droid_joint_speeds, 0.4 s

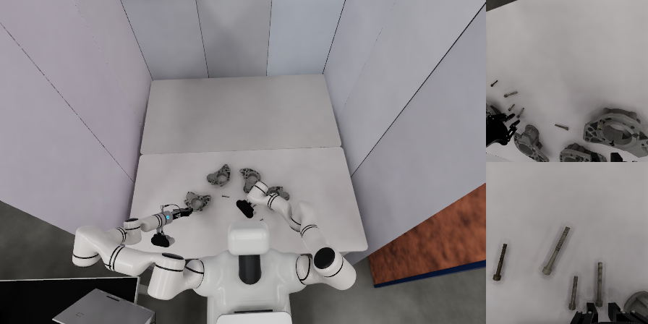R joints 64 124 -119 -40 -149 -62 100, 423 -47 21, 29 2 -96, 72 65 23, 19. L joints -21 -47 160 96 164 -13 274, 326 270 143, 47 -48 -74, 26 88 -40, 19. Camera -110 17 1386, 48 -1 -88, -3 -100 -1

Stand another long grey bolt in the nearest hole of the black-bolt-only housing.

[0.10, -0.04, -0.26, 0.14, 0.26, 0.13, 0.09, 0.77, 0.00, 0.00, 0.00, 0.00, 0.00, 0.00, 0.00, 0.69]
